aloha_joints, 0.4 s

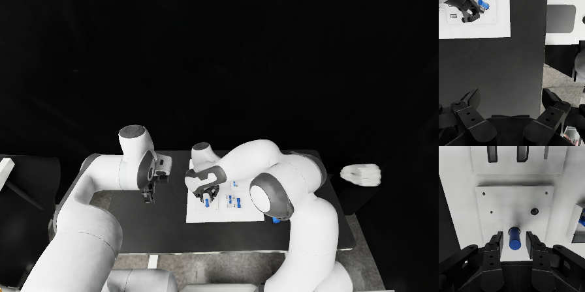R joints 13 26 20 -121 -6 132 -8, 426 51 59, -23 -6 -97, 2 -100 5, 32. L joints 0 -40 -1 -153 0 112 45, 331 247 307, -2 1 -100, -100 1 2, 85. Camera -111 21 1093, 65 -3 -76, -2 -100 2
[-0.004, -0.697, -0.015, -2.662, 0.001, 1.953, 0.784, 1.00, 0.231, 0.453, 0.355, -2.107, -0.103, 2.302, -0.145, 0.38]

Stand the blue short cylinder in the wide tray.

[-0.004, -0.697, -0.015, -2.662, 0.001, 1.953, 0.784, 1.00, 0.233, 0.439, 0.356, -2.118, -0.103, 2.301, -0.139, 0.38]
